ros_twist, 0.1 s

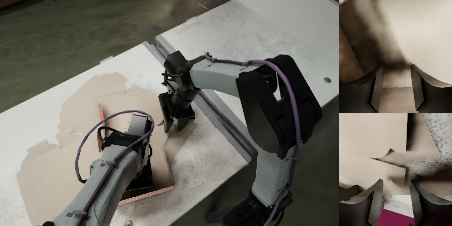R 338 -166 23, 9 35 -93, -28 -89 -36, 43. L 255 -10 20, 7 14 -99, 93 -37 1, 43. Camera 99 -1 685, 39 -25 -89, -54 -84 0

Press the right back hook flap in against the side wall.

right_twist: {linear: {x: 0.000, y: 0.000, z: 0.000}, angular: {x: 0.00, y: 0.00, z: 0.00}}
right_gripper: {position: 0.043}
left_twist: {linear: {x: 0.000, y: 0.000, z: 0.000}, angular: {x: 0.00, y: 0.03, z: 0.00}}
left_gripper: {position: 0.043}
